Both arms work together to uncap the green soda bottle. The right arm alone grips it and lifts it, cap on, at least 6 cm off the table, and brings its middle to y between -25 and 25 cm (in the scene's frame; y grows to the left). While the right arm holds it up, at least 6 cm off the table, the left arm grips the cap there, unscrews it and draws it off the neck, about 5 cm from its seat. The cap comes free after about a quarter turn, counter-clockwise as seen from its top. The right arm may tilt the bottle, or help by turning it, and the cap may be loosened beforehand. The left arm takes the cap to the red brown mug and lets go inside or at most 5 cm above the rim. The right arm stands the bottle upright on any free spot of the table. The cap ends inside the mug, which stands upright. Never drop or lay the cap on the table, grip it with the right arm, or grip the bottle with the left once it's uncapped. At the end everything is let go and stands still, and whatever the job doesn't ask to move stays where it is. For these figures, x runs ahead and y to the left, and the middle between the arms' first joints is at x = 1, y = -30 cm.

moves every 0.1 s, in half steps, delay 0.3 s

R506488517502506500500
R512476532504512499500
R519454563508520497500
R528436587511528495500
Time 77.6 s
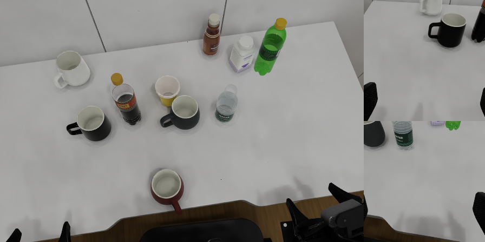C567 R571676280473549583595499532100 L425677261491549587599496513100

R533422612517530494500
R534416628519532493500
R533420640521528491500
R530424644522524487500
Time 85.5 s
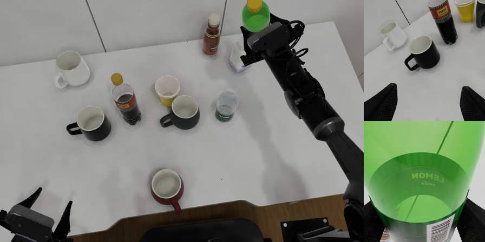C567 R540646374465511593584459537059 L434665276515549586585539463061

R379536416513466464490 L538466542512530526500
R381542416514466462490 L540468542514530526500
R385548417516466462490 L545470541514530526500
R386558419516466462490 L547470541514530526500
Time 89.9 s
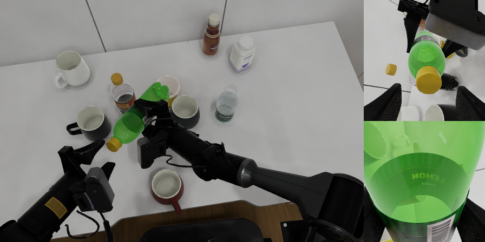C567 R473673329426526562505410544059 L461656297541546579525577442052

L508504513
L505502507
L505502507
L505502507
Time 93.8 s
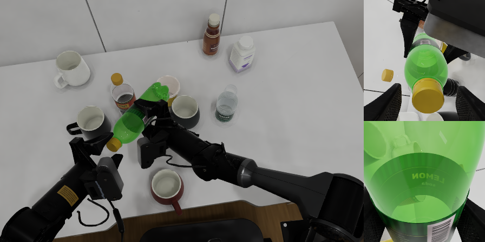C567 R473673329426526562505410544059 L464659302541546579525578442052

L501502504
L503502505
L504502503
L504502503
L504502503
L501502504
L501502504
L502502502
L504502503
L504502503
L504500503
L501500504
L501502504500500498460
L502502502500500498460
L504500503500500498462
L504502503498500500472
L504502503498500498472
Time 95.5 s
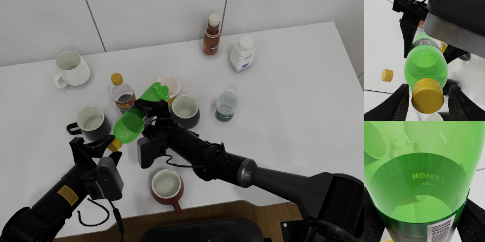C567 R473673329426526562505410544059 L464660302541545579525578442033

L502502502498500498472
L502502502490490482490
L504502503481480465490
L502500502465464434490
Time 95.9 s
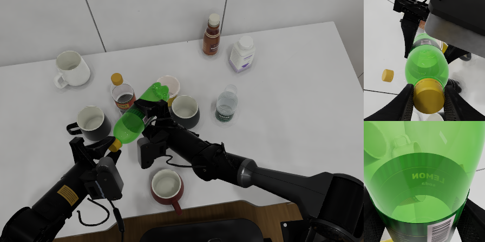C567 R473673329426526562505410544059 L464659302541545579525578442029

L502500500454454413490
L502502500448448400490
L502502500446446397490
L502502500446446399490
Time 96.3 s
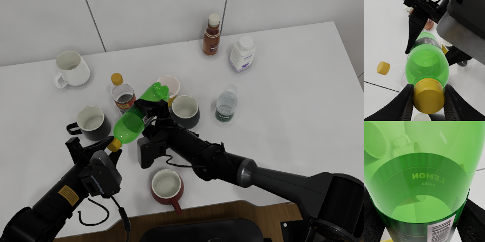C567 R473673329426526562505410544059 L464659302541545579547564439029

L504504501446446399490
L504504501447448402490
L504504499447448402490
L504504499449450406490
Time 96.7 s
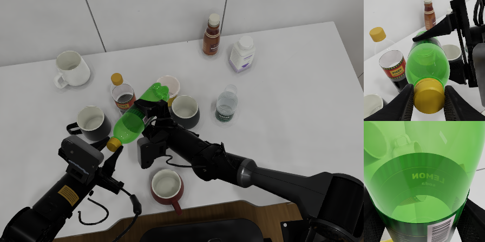C567 R473674329426526562505410544059 L464659303542545579584515447029

L504504499451452408490
R497498495 L505506497456460423490
R495498493 L505506497463466434490
R495498493 L501502492475480460490
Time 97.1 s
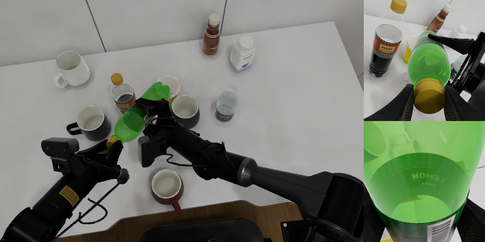C567 R473674330427526563506411544059 L463658303541544580585449484029

R495498493 L500498486486492482490
R495498493 L492492471493500495490
R495498493 L486486460
L479478449
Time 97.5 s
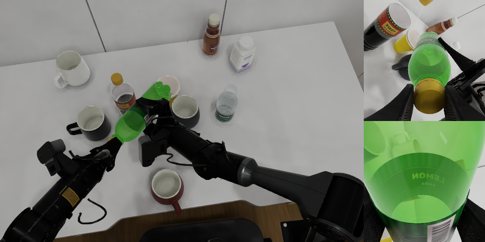C567 R473674330427526563506411544059 L463658303541543580563423509029

R505498507 L474470442
R507498509 L477472448
R507500509 L479472461
R507500509 L485476478
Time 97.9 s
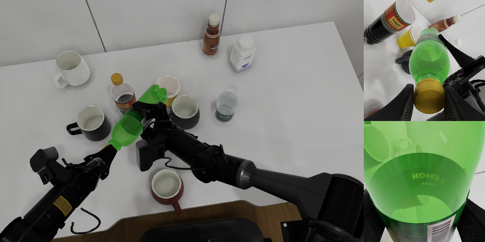C567 R472674327425526561505411545059 L460657297542546579562423512029

R507500509 L489482490
R507500509 L495484495
R507500509 L496486497
R505500507 L496486497
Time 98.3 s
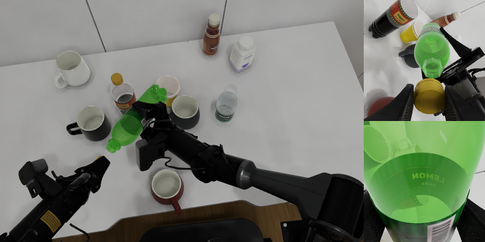C567 R472673327425526561506411545059 L458655292542547578562423513029

R503500505 L494486497
R503500505 L494486497
R503500505 L494486497
R504500503 L496486497
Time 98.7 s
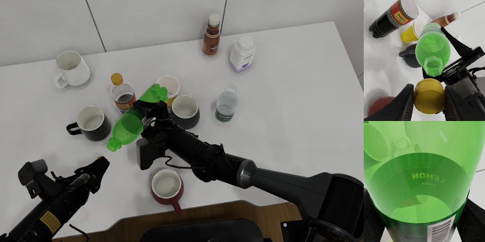C567 R472673328425526561506411545059 L458655291542547578562423513029

R503500505 L496486497
R503502505 L496486499
R504502503 L496486499
R503502505 L496486499
R503502505 L496486497
R503502505 L496486497
R503502505 L496486497
R503502505 L496486499
R504502503 L496486499
R502502502 L496486497
L496486497
L496486497
L496486499
L496486499
L494486499
L496486497
R514498500495502505490 L496486497
R527496498488506510490 L496486497
R547490495477510521490 L504494503503504508490
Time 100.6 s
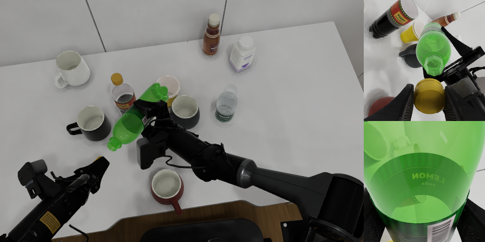C567 R472673328426526562506411544059 L458655291542547578562423513029

R562488491470514528490 L514500504502510514490
R578486489461516535490 L525512508502518527490
R587484488456518538490 L536526513501526538490
R593486487452518540490 L550542517497534548490
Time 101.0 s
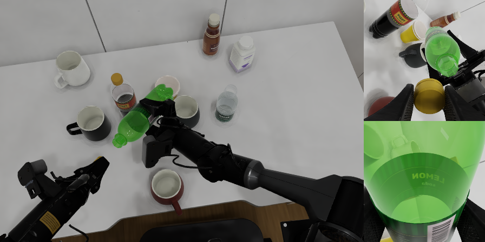C567 R477671328426525563514415550059 L458654291542547578563423512029

R595492485450518539490 L556550516495540552490
R597502484448520539490 L559554512495544552490
R599508484446522537490 L561556509495546552490
R601518484448524537490 L560558505495548550490
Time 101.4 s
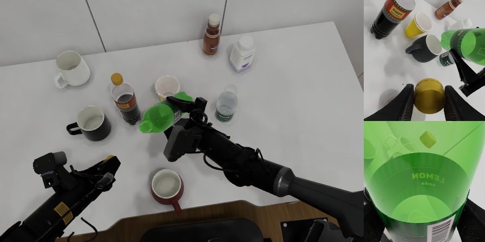C567 R489667327428523565535430563059 L462658293542554573576435504029

R601524484450526537490 L558560502495548548490
R591554485449528535490 L557562500493550546490
R581578485449528533490 L557562496494552544490
R554606490458522522490 L556562492492554543490
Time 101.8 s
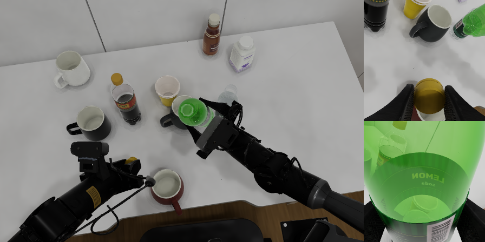C567 R506664325431524569557460571059 L472669295540569560590460486029

R531618492471514516490 L554564490492556541490
R515606496487508508490 L548560489493552537490
R505594497493504505490 L542554486493548531490
R502574498 L536542487495540523490
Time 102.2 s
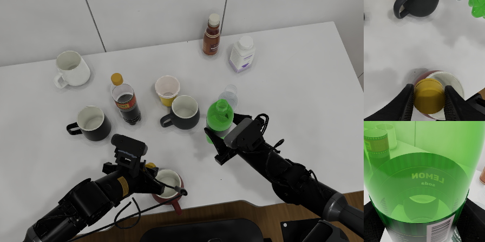C567 R521676323438531572574493566059 L482682295534583543589485458029

R500562498 L530534488493534519490
R499550496 L522524489494524513490
R501542496 L518516490497520510490
R501534494 L513508494497512506490
